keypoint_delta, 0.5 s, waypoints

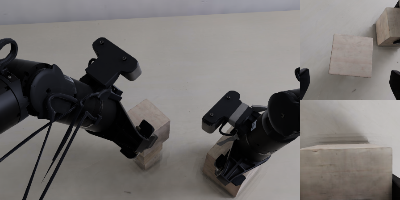R 157 632 325, -18 97 17, 68 0 74, 80. L -37 507 327, 43 83 34, 70 -8 -71, 99. Camera 686, 0 81 59, 100 0 0

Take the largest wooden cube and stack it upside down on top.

R505461492504490531451500467 L487489495521480500498517479
